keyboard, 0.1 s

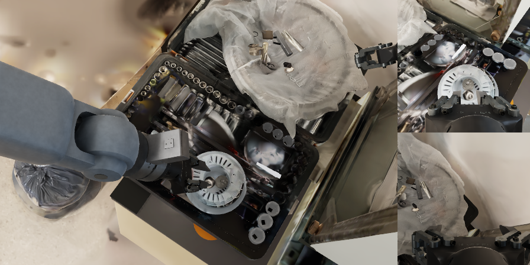R 456 639 417, 24 84 49, 92 -36 17, 103. L 140 817 201, 63 77 5, 6 1 -100, 29. Camera 870, 14 93 34, 99 -15 0

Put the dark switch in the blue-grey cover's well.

L> a2 r10 w4 q1 x1
